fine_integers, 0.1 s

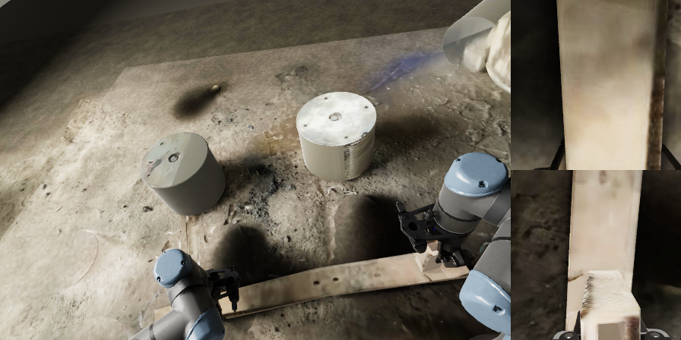R 248 -294 89, 0 0 -100, 100 -1 0, 39. L 269 267 5, 0 0 -100, -100 2 0, 73. Camera -2 0 848, 65 9 -76, -15 -96 -24
24759,-29361,8908,-22350,-22030,52,3912,26946,26672,474,-22001,22372,-41,7299

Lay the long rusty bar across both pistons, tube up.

24227,-29219,8909,-22327,-22026,97,2559,26249,26337,1074,-22050,22423,-76,5620
